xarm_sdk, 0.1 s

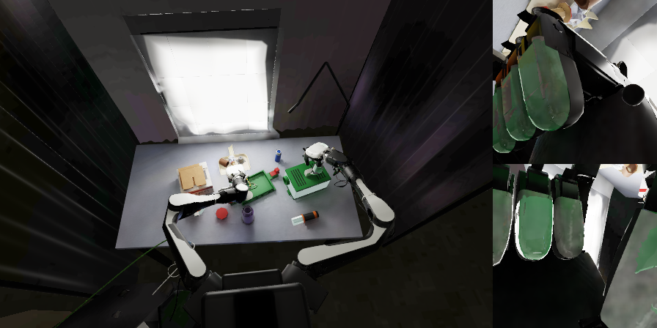R 475 -330 167, -23 65 -72, -96 -26 7, 35, tips 47 102 70, 48 42 73, 23 73 8, 36 71 -7, 49 71 -22. L 486 -1 47, 13 -53 -84, 95 30 -5, 20, tips 28 -96 75, 28 -47 77, 18 -73 13, 35 -70 1, 50 -70 -13. Camera -133 8 1280, 51 -2 -86, -9 -100 -2
right.set_servo_cartesian([474.6, -330.2, 167.1, 174.3, 43.5, -78.8])
right.set_gripper_position(307)
right.move_thumb(47.4, 101.6, 70.0)
right.move_index(48.0, 41.6, 73.4)
right.move_middle(23.2, 72.7, 8.4)
right.move_ring(36.4, 71.4, -7.2)
right.move_little(49.0, 71.2, -21.6)
left.set_servo_cartesian([486.5, -1.5, 46.5, -176.9, 33.2, 109.3])
left.set_gripper_position(182)
left.move_thumb(28.3, -96.0, 74.7)
left.move_index(27.7, -47.5, 77.3)
left.move_middle(17.7, -73.1, 12.5)
left.move_ring(34.7, -70.1, 1.3)
left.move_little(50.5, -70.4, -13.2)

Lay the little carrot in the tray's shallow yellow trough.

right.set_servo_cartesian([474.7, -330.1, 167.2, 174.3, 43.5, -78.8])
right.set_gripper_position(352)
right.move_thumb(47.4, 101.4, 70.0)
right.move_index(48.0, 42.1, 73.3)
left.set_servo_cartesian([486.2, -3.4, 37.6, -176.9, 33.1, 109.4])
left.set_gripper_position(0)
left.move_thumb(28.3, -96.2, 74.8)
left.move_index(27.7, -47.4, 77.3)
